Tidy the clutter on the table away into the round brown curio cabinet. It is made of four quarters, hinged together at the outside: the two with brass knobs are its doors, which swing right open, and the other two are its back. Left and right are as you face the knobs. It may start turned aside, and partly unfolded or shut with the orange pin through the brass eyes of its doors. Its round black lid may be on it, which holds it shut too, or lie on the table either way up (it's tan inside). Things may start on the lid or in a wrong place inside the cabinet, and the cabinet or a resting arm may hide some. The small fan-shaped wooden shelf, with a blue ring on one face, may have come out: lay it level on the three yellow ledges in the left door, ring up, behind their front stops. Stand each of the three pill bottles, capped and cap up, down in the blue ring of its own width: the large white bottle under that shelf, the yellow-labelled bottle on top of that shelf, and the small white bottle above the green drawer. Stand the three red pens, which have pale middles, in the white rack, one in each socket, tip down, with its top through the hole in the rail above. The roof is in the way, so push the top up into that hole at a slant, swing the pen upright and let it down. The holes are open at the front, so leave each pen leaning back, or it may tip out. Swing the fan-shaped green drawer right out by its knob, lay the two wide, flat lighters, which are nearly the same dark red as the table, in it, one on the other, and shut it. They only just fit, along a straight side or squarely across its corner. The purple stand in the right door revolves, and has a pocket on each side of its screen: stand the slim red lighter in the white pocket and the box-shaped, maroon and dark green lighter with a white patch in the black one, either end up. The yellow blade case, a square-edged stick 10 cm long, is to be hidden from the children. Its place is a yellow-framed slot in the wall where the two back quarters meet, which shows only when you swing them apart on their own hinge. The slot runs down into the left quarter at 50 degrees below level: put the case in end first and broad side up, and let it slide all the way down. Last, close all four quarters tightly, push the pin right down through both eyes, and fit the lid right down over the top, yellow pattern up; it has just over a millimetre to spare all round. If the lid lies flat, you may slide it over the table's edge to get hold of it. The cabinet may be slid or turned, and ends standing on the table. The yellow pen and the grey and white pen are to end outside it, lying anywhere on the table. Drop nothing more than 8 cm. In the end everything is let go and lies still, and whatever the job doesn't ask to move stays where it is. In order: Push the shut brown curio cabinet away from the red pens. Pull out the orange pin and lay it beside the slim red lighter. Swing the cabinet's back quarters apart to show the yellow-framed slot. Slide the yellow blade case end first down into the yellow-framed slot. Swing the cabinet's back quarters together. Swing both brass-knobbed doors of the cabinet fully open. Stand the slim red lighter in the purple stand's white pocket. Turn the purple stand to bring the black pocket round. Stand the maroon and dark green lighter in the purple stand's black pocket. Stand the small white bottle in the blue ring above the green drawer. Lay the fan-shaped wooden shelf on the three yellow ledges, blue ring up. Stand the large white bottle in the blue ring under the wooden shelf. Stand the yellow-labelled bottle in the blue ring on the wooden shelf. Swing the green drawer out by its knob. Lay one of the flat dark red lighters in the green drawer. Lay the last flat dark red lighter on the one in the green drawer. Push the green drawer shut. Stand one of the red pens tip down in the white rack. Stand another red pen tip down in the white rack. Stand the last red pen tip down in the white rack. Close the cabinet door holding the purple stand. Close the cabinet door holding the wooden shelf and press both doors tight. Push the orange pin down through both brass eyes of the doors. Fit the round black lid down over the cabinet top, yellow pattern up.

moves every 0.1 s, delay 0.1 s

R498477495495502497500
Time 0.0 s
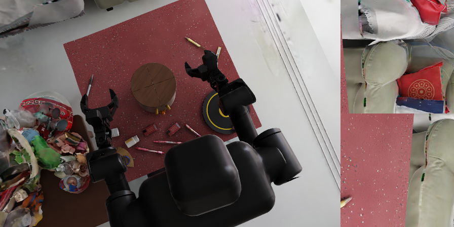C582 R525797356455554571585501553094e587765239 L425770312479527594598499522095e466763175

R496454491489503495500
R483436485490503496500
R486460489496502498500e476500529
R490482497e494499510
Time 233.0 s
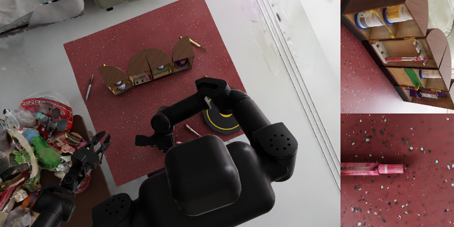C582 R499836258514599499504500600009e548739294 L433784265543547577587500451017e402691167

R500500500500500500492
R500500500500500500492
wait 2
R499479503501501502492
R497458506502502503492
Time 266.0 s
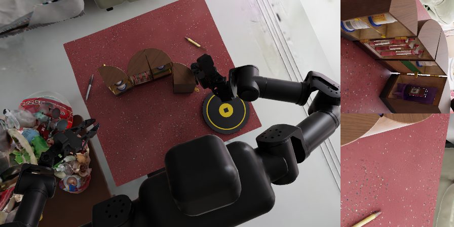C582 R524787339459571557580499559000e629723286 L423782278561547564572500431017e399700176

R486499482512495510500
R482505471511493511500
R479506471511493511500
R475505476511493511500
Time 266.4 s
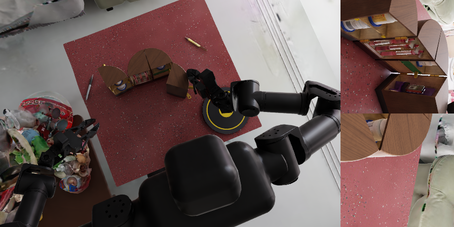C582 R518785332445553565576499565000e631726280 L423782278561547564572500431017e399700176

R472506478511493511500
R469505484506492507500
R466506487500492503500
R478499497501496501500
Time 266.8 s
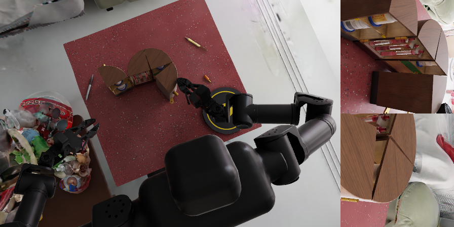C582 R506787324433538563568500573000e628734276 L423782278561547564572500431017e399700176

R489498500
R495500501500499500500
R494499500
R494500499500498500500e497505497
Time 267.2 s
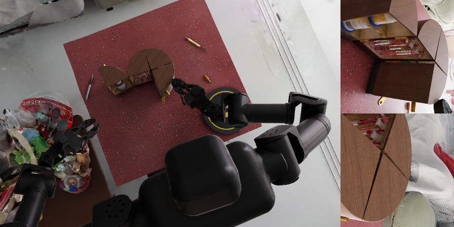C582 R501786323431538561566500575000e625737276 L423782278561547564572500431017e399700176

R494500498
R495499498
R494499497500499500500
R494499497
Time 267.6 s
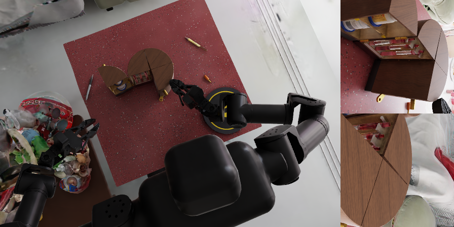C582 R499787322430538560565499576000e624739276 L423782278561547564572500431017e399700176

R496499498
R497499499
R503495497
R508492493
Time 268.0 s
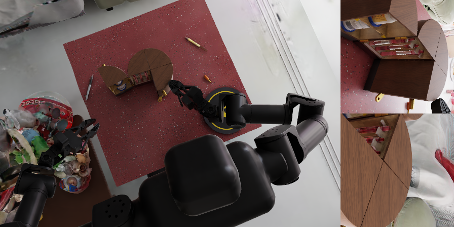C582 R499786321429538560564499577000e624739276 L423782278561547564572500431017e399700176

R508494495
R503484497
R501473499
R499477501
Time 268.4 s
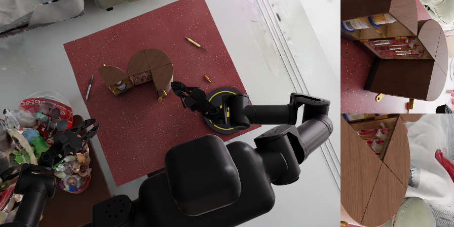C582 R501782319430539559564500577000e627736276 L423782278561547564572500431017e399700176

R499490502
R500499502
R500499502
R499499502
R499499502
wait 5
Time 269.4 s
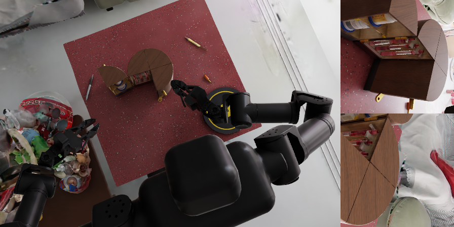C582 R501778319429538560564499577000e627734277 L423782278561547564572500431017e399700176

hold
R506506504496500496532 L502499515497494500483
R513513507493501491532 L504499530494489501483
R513510509495502491527 L507494533496491502489
R512510508494502491510 L507494533496491502500
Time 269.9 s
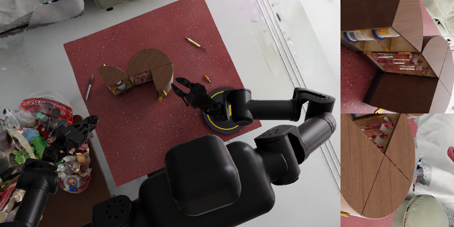C582 R504782321433547558565499576026e628732279 L422783284554552567579497438000e398699177

R513513508493502490500 L506495536494488502500
R512509509495502492500 L508494533495490501500
R513511509494502491500 L508493533496491501500
R515515509492502490500 L506496535495489502500
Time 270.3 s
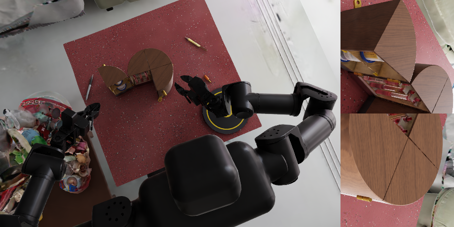C582 R509788323442561554567498574031e627731282 L424783297541559569588494452000e397701181

R512510511494502491500 L507494533496490502500
R512511510494502491500 L507494533495490502500
R513513510493503490500 L506496535494489502500
R512512510494503491500 L507493534496491502500
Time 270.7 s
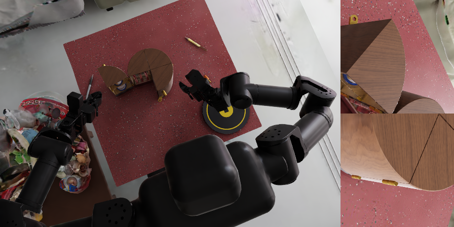C582 R515794326453575547569497573031e624730286 L425783310528566570595494469000e396705191

R512512510494502491500 L504495533495490502500
R514514510493502490500 L503496536494488502500
R512512511494502491500 L505494534496490502500e506516536
R512512510494502491500 L504495533496490502500e509516537
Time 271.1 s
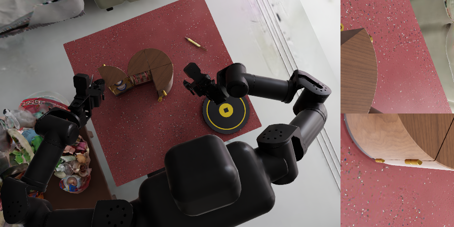C582 R520799329466585541570494571031e619731290 L427782323515573567599494484000e397709206

R515515509493503490500 L504498534494487502500
R513514508494503491500 L506497532494489501500
R513514508493502491500 L504495534495490501500
R514516508492502489500 L501496536494488502500
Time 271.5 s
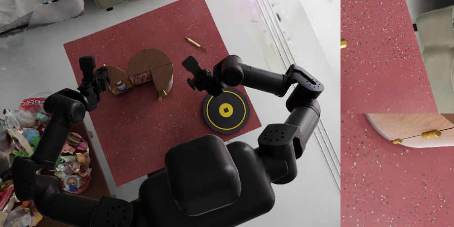C582 R526805332479592533571492569031e613732294 L428781335502578562600496501000e402714222

R514514509494502490500e481506508 L504496532495489502500
R515516508492503489500e478505509 L503507525497492502500
R519520510490504487500 L501520519497494501500
R520521513490504486500 L499521501497496500500
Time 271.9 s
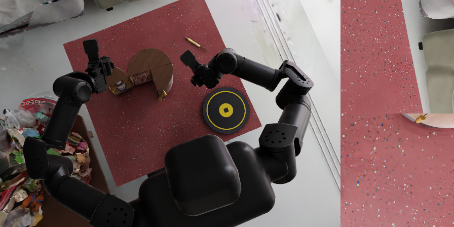C582 R532811335495597522572488568031e604733298 L429783347492582557599499515000e408716235

R521521512489503485500 L495515485
R522521512489503485500 L490508473499497500500e490509476
R522521513490504485500 L489503469499497500500e488507472
R514513508494503491500e474488513 L491502465498498499500
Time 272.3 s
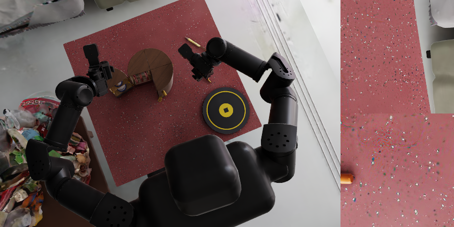C582 R539819339515599507572484568031e591732305 L426787341489583554598500520000e408719232

R506504503498501496500e492488509 L493501463498498499500
R504500502 L497501477
R503501500 L501501477501499501500
L503499470503500501500
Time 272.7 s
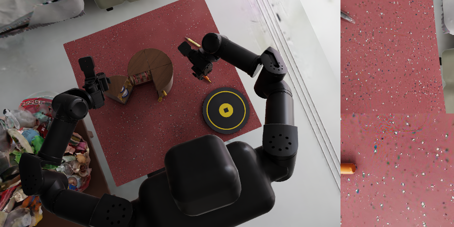C582 R542821341521598503572483567031e585729308 L424788329488584553597500522000e403719221

L502502475
Re503493504 L508502477503501500500
Re503491505 L513498473507501501500
R502500502 L511501476504501501500
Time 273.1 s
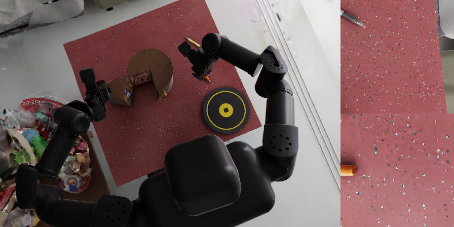C582 R541822340521598502572483567031e585728308 L425787320487581558597500523000e400718211

L517503477503503500500
L521501475505504501500
L517503479503503500500
L522504481502504499500
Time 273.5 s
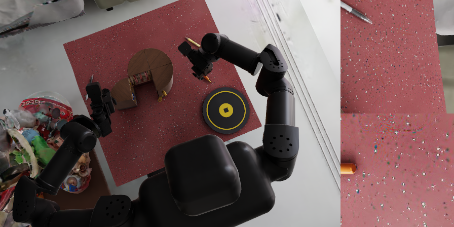C582 R542822341521598503572483567031e585726309 L430787311487576563598500519000e399717201

Re502493503 L526500481504505500500
Re502492504 L522502484502504500500e502505488
R502499500 L522503488508504501500e504508485
L524499492515504502500
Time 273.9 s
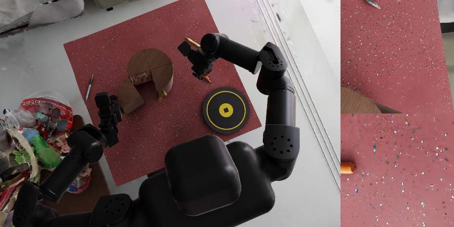C582 R542822341521598503572482567031e585725310 L438787305490572569599500514000e399718195

L535504486515507500500
L537505489516508499500
L537505493516508499500
L539507496515508499500
